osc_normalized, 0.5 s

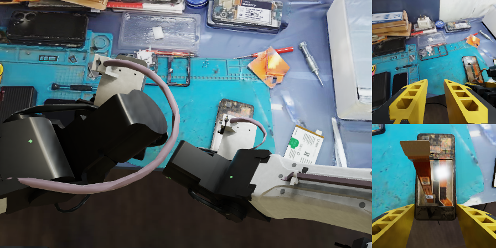R 194 -104 19, 48 -11 -87, -20 -98 1, 69. L 238 68 169, 71 -16 -69, -22 -97 -1, 28. Camera 2 0 702, 37 -4 -93, 2 -100 5

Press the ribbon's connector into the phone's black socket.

[0.001, 0.001, 0.001, -0.003, 0.000, 0.013, -0.79, 0.000, 0.000, 0.000, 0.000, 0.000, 0.000, 0.41]
